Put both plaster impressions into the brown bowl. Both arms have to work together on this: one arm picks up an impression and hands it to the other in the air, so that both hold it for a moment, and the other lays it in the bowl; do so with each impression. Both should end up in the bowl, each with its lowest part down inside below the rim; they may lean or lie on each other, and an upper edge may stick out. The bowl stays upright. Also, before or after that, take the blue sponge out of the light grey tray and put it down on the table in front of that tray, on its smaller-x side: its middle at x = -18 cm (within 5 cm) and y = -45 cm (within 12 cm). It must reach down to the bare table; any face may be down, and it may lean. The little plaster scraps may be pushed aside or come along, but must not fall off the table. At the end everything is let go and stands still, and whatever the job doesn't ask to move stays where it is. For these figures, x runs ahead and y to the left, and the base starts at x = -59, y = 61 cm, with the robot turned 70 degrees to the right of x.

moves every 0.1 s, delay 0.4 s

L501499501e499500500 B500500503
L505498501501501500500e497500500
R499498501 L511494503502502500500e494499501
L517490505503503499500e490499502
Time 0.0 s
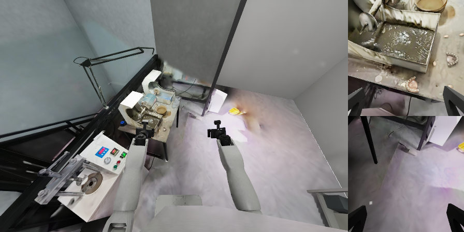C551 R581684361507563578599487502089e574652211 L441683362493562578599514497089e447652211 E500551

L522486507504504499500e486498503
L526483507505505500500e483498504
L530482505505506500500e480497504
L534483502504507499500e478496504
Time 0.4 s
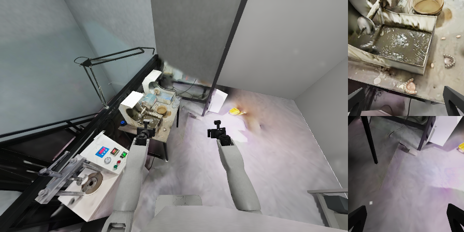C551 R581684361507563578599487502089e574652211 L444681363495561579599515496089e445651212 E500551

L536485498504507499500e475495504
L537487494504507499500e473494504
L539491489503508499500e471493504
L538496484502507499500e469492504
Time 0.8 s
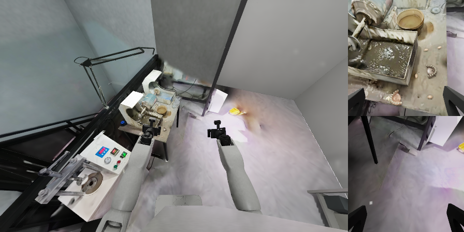C551 R581684361507563578599487502089e574652211 L455675365501556583598514490089e439651213 E500551

L536500478500507499500e468490504
L534504472499507498500e467489503
L530508468498507499500e467488503
L525513464496506499500e467486503
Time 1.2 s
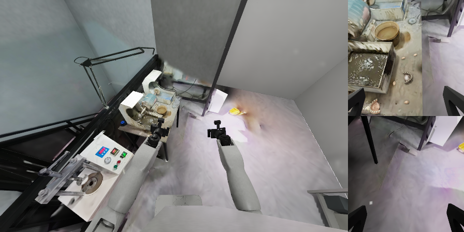C551 R581684361507563578599487502089e574652211 L475670361513551585597513478089e428648214 E500551

L520518460494505499500e467485503
L515520456493505500500e467484502
L509523454492504501500e468483502
L504525452492503501500e469483501
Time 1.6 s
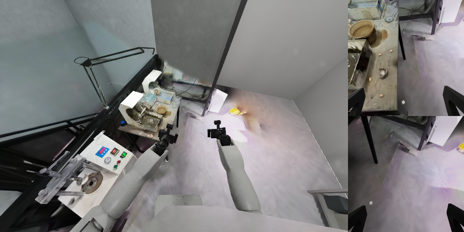C551 R581684361507563578599487502089e574652211 L492672348523553582594509468089e415644216 E500551

L498525452491502502500e471482501
L493525451490501502500e472482500
L490523453490500502500e474482500
L487522456491500503500e477483500
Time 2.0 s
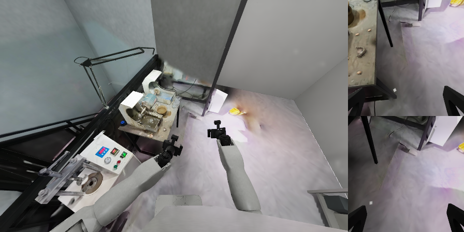C551 R581684361507563578599487502089e574652211 L499681328529561574592504460089e403638216 E500551

L485520460492500504500e480484500
L485517464492499503500e482486500
L486514469493499503500e485488500
L487510476495499502500e489490500
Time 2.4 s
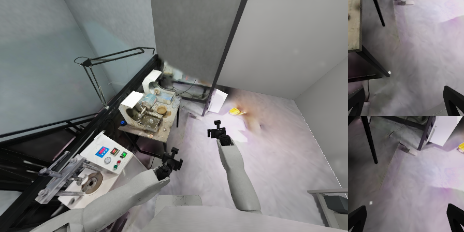C551 R581684361507563578599487502089e574652211 L499691309529571564591501459089e393631216 E500551

L490507483496499502500e492493499
L493505491498499501500e496496500
L498502498e499499501
hold
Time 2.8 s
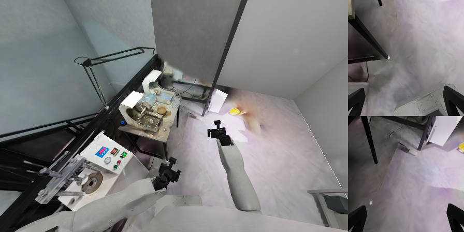C551 R581684361507563578599487502089e574652211 L493699291525580555591500459089e386625216 E500551

hold
hold
hold
B504497504
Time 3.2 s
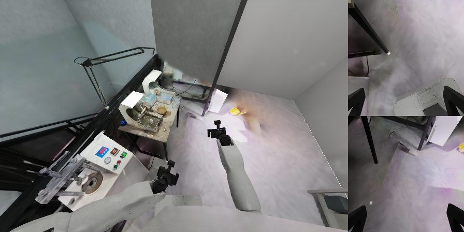C551 R581684361507563578599487502089e574652211 L491700288524581553591500459089e384624216 E500551

B508494507
B512491510
B514489512
B515488513
B515487513
B516487512
B516487512
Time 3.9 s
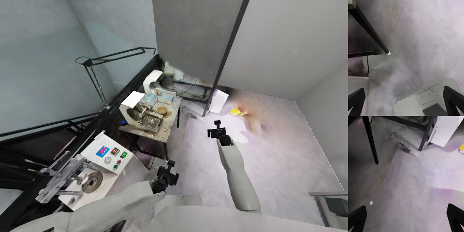C551 R581684362507563578599487502089e574652211 L491700288524581553591500460089e384624216 E500551

B516487512
B516487512
B516488513
B515488513
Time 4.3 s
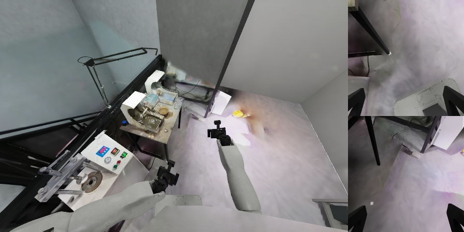C551 R584685364506563578599487503089e579652213 L495701289523581554592500461089e389625216 E500551

B515488512
B515487512
B515487512
B516487512
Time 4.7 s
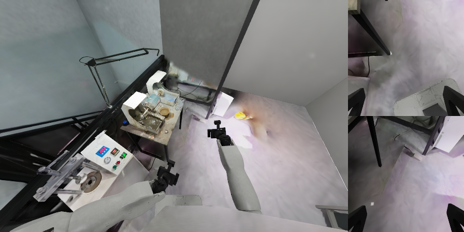C551 R584683364506563578599487503089e580651214 L496700290523581554592500461089e390623216 E500551

B516487513
B516487513
B516487512
B515487512
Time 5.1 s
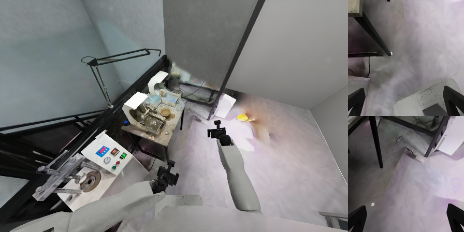C551 R584685362506563578599487503089e580653211 L496701287523581554592500461089e390625214 E500551

B515488512
B515488512
B516488513
B516487513
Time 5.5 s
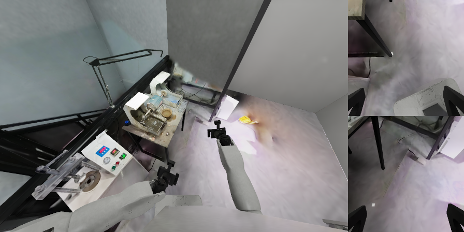C551 R588685366505563578599487504089e584652215 L500701291523581554592500461089e394624216 E500551

B516487513
B516487512
B515487512
B515487513
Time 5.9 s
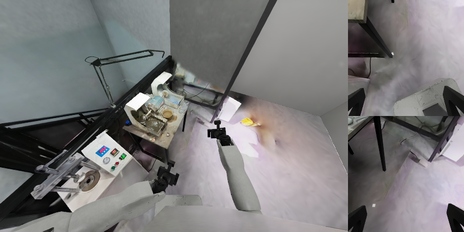C551 R585683363506563578599487503089e580651212 L496699289523581553592500460089e390623216 E500551

B515487513
B515487513
B515487512
B515487512
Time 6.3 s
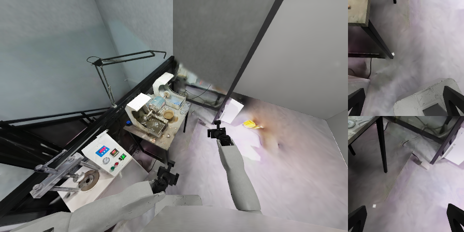C551 R582683366506563578599487503089e577651216 L493699292523581553592500460089e387623219 E500551

B516488512
B516488512
B516488513
B515487513
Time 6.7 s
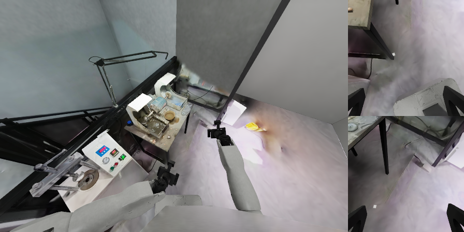C551 R584682364506563578599487503089e578650213 L495699289523581553592500460089e388622216 E500551

B515487513
B515487512
B515487512
B515487512
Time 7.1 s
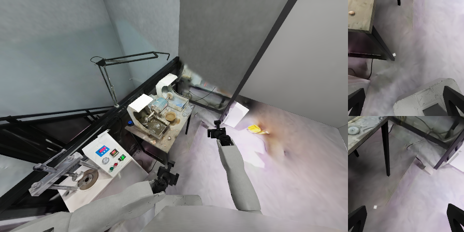C551 R582680363506563578599487503089e577648212 L493696289523581554592500460089e387620216 E500551

B515487512
B516487513
B516487513
B516487512
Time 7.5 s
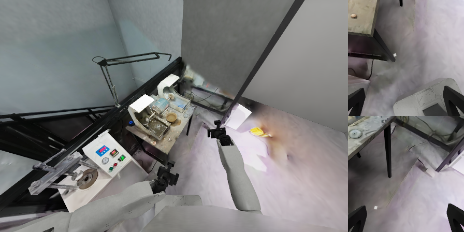C550 R589682369507563578599487502089e583649218 L500698295524581553591500459089e393621223 E500551

B515487512
B515487512
B515487512
B515487513
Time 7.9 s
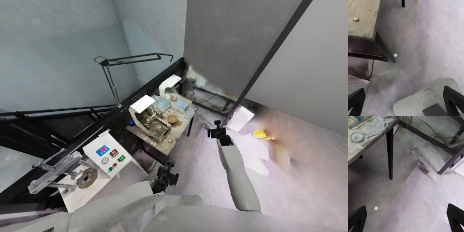C550 R582684366505563578599487504089e578652215 L494701291523581554592500461089e388624217 E500551

B515487513
B515488512
B515488512
B515488512
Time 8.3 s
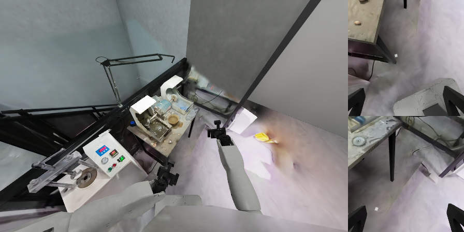C551 R583683364506563578599487503089e578651213 L494699290523581554592500460089e388623217 E500551

B515487512
B515487513
B515487513
B515487512
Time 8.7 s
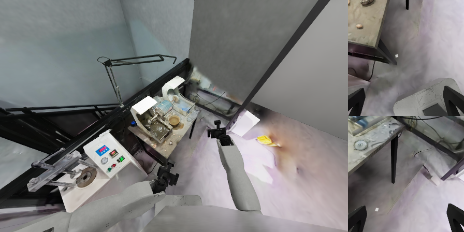C551 R584683363506563578599487503089e579651212 L495699288523581554592500460089e389623215 E500551

B515487512
B515487512
B515487512
B516487513
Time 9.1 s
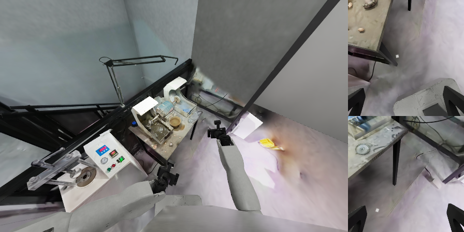C551 R582685367505563578599487504089e578652216 L494701292523581554592500461089e388624218 E500551

B516487513
B515487512
B515487512
B515487512
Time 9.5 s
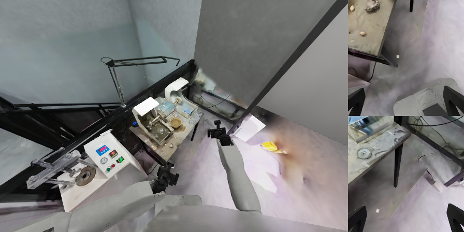C551 R586685359506563578599487502089e580652208 L497701285523581553591500460089e390624213 E500551

B515487512
B515487513
B515487512
B515487512
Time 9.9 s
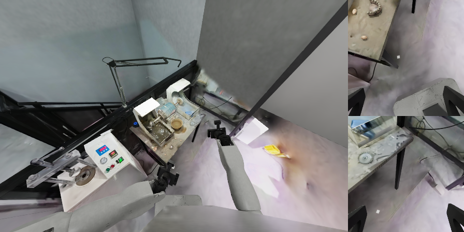C552 R580687362505563578599487504089e576655211 L492703287523581554592500461089e386627213 E500551

B515487513
B515487513
B515487513
B515487512
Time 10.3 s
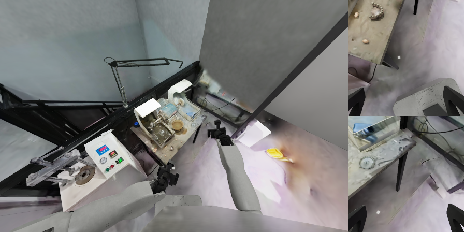C551 R588686360506563578599487502089e582653209 L498702286523581553592500460089e392625213 E500551

B515488512
B515488512
B515487512
B515487513
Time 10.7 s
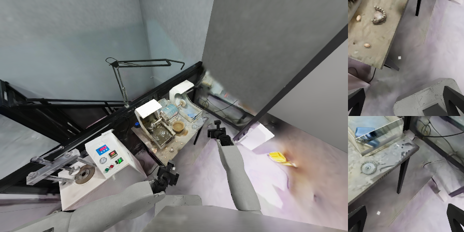C551 R585683363506563578599487503089e581651212 L497700288523581554592500461089e391623215 E500551

B515487512
B515487512
B515487512
B515487512
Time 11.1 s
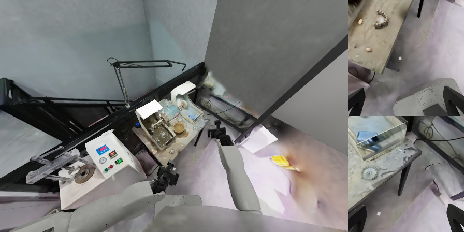C552 R586684358505563578599487504089e581651207 L497700283523581554592500461089e392623209 E500551

B515487513
B515487513
B515487513
B515487512
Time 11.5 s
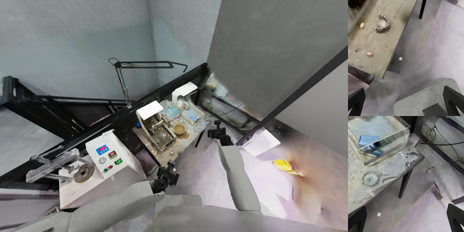C552 R582689365504563578599487505089e580656215 L494705289522581554593500462089e390628214 E500551

B515487512
B515487512
B515487512
B514487513
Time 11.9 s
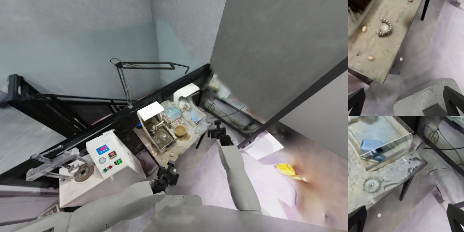C551 R584684364506563578599487503089e578652213 L495700290523581553592500460089e388624217 E500551

B514487512
B514487512
B515487512
B515487512
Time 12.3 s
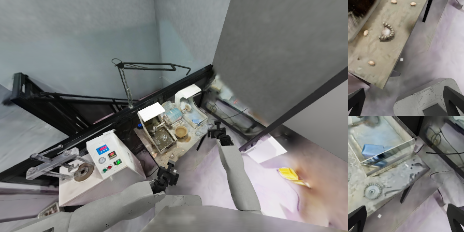C551 R585683358506563578599487502089e578651207 L495700284523581553592500460089e389623212 E500551

B515487513
B515487513
B515488513
B515488512
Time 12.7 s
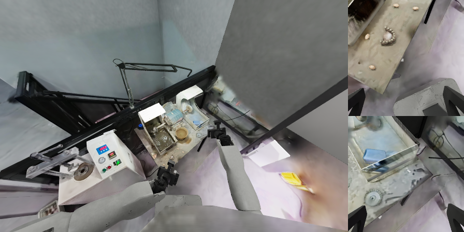C551 R586684365506563578599487502089e580651214 L496700291523581553592500460089e390623218 E500551

B515487512
B515487512
B515487512
B515487513
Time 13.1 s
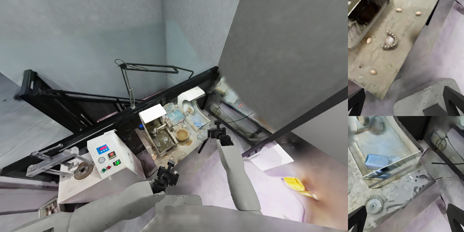C551 R586690364505563578599487504089e582657214 L497706289523581554592500461089e392629215 E500551

B514487513
B514487512
B514487512
B515487512
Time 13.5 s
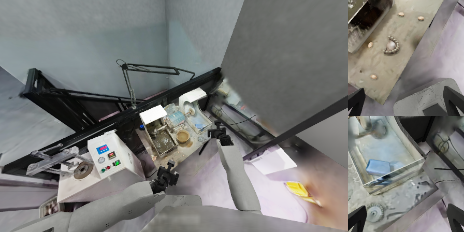C550 R588681364505563578599487504089e585648213 L500697289523581554592500461089e395620214 E500551

B515487512
B515487513
B515488512
B515488513
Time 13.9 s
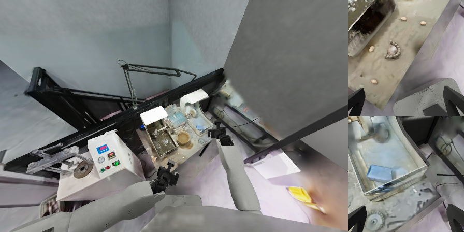C551 R582683364506563578599487503089e577651213 L493699289523581554592500460089e387623216 E500551

B515488513
B515488513
B515488512
B515488512
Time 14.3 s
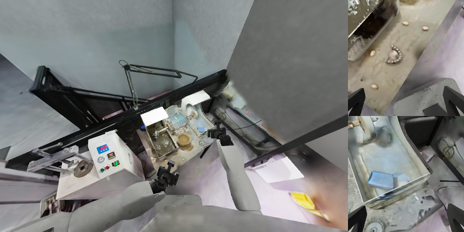C551 R584688361506563578599487503089e579655210 L495704286523581554592500461089e389627213 E500551

B516488512
B516489512
B516489513
B516489513
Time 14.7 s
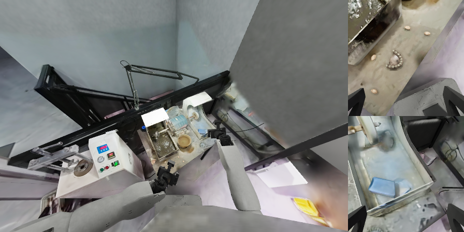C551 R584682362506563578599487502089e578650211 L495699288523581553592500460089e388622215 E500551

B516489513
B516489512
B512492508
B509495505
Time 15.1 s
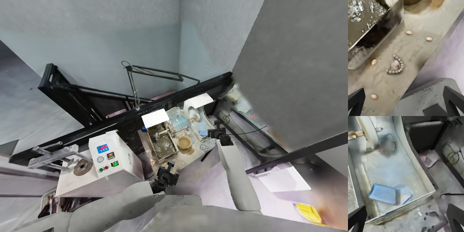C551 R585683361506563578599487503089e580651210 L496700286523581554592500461089e390623213 E500551

B505498502
hold
hold
hold
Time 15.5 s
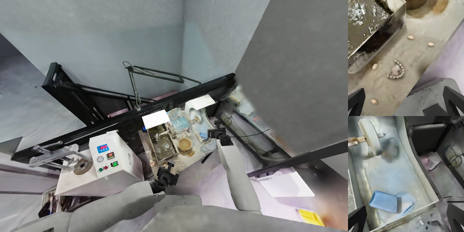C551 R584686364506563578599487503089e578653213 L495702289523581553592500460089e389626216 E500551

R500500500499492490500
R500500500498484481500
R504500500497475469500
R512498501498470460500e590476513
R511498502493472468495e582473522
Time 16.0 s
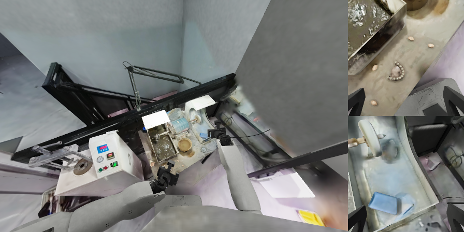C551 R584686364506563578599487503089e578653213 L495702289523581553592500460089e389626216 E500551

R506499502487474476495e574472530
R504502503483477482492e564471538
R506501506482481487494e554471544
R507502511482484490491e542472547
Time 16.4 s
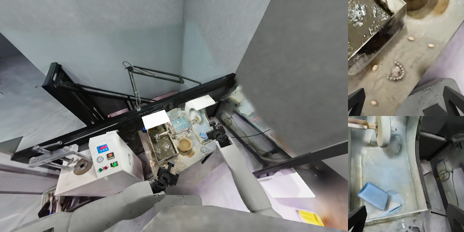C551 R582686363505563577587460527088e597650215 L495702289523581553592500460089e389626216 E500551

R506501514484487492494e529475547
R502505516485489494492
R496509516486489495495
R495513516486489495492
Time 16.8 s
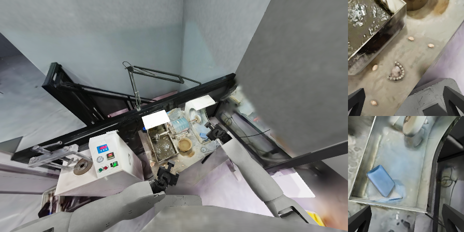C551 R579689362498575566570455555079e614643224 L495702289523581553592500460089e389626216 E500551

R495515517486489495495
R496517517485489495492
R496517518486490495494e482488544
R496509516491493497500e483495530
